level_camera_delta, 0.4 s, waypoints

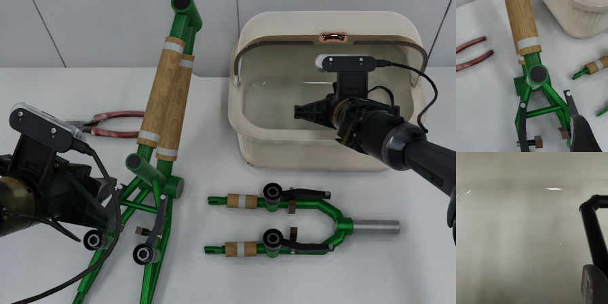R 156 713 545, 3 72 69, 100 0 -4, 10. L -198 547 314, 34 72 61, 87 0 -49, 33. Camera 852, -5 84 54, 100 5 0

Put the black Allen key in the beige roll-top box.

R503503509502501500490 L500500500500500500501
